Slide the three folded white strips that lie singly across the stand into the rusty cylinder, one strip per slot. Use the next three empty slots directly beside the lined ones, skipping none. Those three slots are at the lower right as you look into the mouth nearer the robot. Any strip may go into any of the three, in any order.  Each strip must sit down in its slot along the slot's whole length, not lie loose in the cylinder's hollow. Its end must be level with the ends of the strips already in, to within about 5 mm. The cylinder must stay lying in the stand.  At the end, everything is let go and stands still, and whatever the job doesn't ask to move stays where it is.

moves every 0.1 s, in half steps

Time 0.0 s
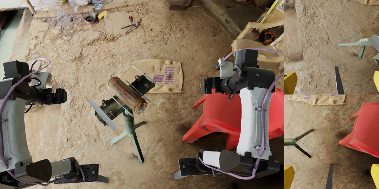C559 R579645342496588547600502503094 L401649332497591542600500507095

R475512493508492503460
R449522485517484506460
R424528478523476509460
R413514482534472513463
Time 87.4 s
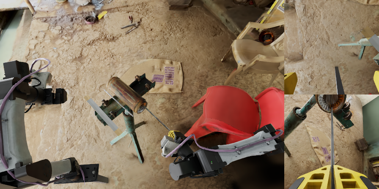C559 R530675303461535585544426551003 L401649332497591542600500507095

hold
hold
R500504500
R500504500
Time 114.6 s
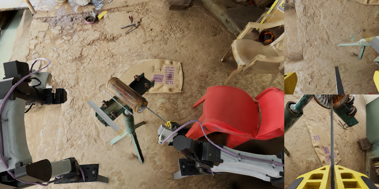C559 R528681316461539584542427553004 L401649332497591542600500507095

R508504501
R508506501499502494500
R508506501499502494500
R508508501499502494500
R508508501499502494500
R508508501499502494500
R508508501499502494500
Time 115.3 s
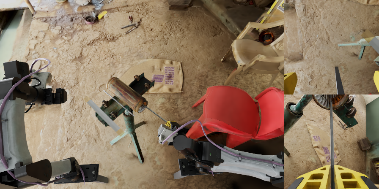C559 R528681316461538583542427554004 L401649332497591542600500507095

R506508501499502494500
R506508501
R504506501
hold
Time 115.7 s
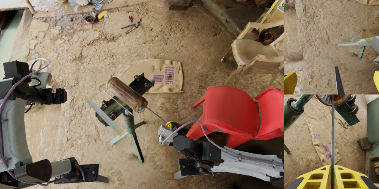C559 R529682316462540583540426554004 L401649332497591542600500507095

hold
hold
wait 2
R498496500503500504500
R498494500
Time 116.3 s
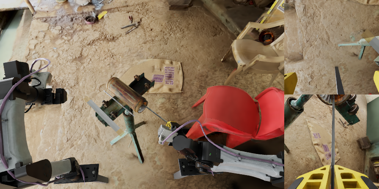C559 R529682316462540583540426554004 L401649332497591542600500507095

R498494500505498505500
R498494500505496505500
R498496498505496505500
R498502498503494504500
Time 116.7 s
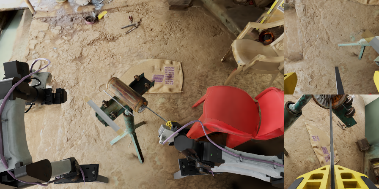C559 R529680316461538584541426553004 L401649332497591542600500507095

R495504497503494504500
R495504497503494504500
R496504499503494504500
R494502497503494504500
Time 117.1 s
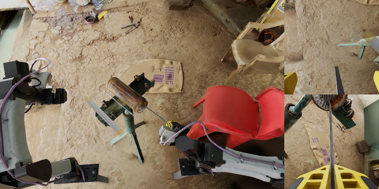C559 R529680316459535584541425552004 L401649332497591542600500507095

R494502497503492504500
R494502497503492504500
R494500497503492506500
R494500497503494506500
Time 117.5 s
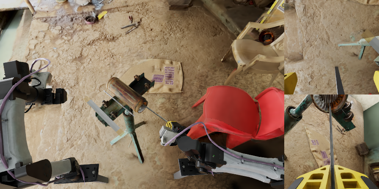C559 R529680316456534583541425552004 L401649332497591542600500507095

R494500497501494504500
R494502499
R494502499
R494502499
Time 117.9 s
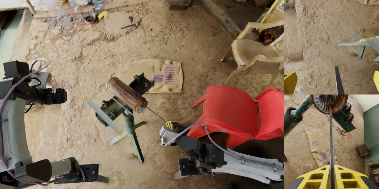C559 R528679316455533583541425552004 L401649332497591542600500507095

R496502499
R496502499
hold
hold
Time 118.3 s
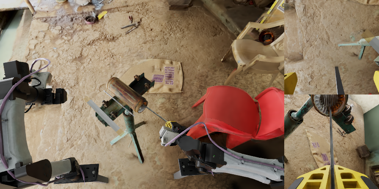C559 R528679315454532583542426552004 L401649332497591542600500507095

R500504500
R502504500
R502504500
R502504500
R502504500
R502504500
R502504500
R502504500
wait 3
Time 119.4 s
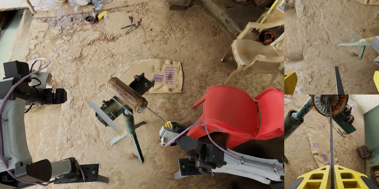C559 R528679315453532582542426552004 L401649332497591542600500507095

R500502500499502496500
R498502502
R498502502497504496500
R497498506
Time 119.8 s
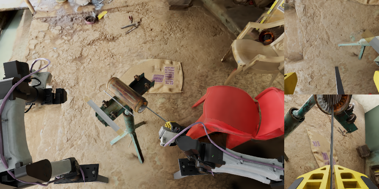C559 R527681315454534582539425553004 L401649332497591542600500507095

R495494507
R493488509501504504500
R491484509501504506500
R487480510501504508500
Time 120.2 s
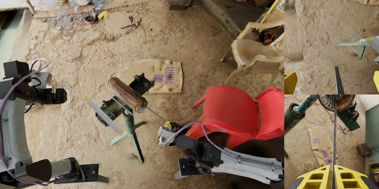C559 R527683316456536582538424553004 L401649332497591542600500507095

R487480510501502508500
R487478510501502508500
R487478508501502510500
R485478508503500508500
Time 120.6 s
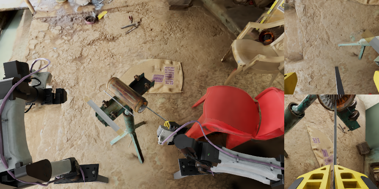C559 R526683317457537583538424553004 L401649332497591542600500507095

R483476508503500508500
R483476510503500508500
R483476508501500508500
R483476508501500508500
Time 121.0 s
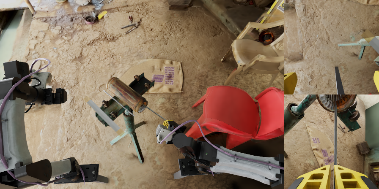C559 R525683318458537583538424553004 L401649332497591542600500507095

R483476508501500508500
R483476510503500508500
R483476510503500508500
R483476510503500508500
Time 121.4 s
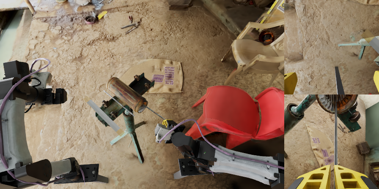C559 R524683319458537583538424553004 L401649332497591542600500507095

R483476510503500508500
R481474511503500508500
R481474511501500508500
R481474511501500508500
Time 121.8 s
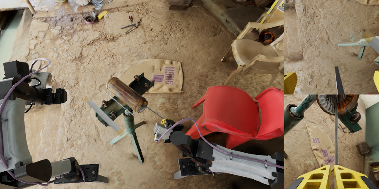C559 R523683320458537583538425553004 L401649332497591542600500507095

R483474510503500508500
R485474508503500508500
R487474506503500508500
R489474506503500508500
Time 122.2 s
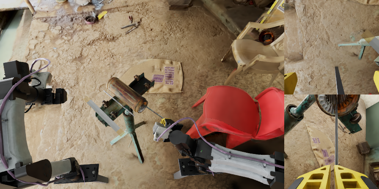C559 R523683321458537583538425553004 L401649332497591542600500507095

R489474506503500508500
R489474506503500508500
R490476503503500508500
R492482501503500508500
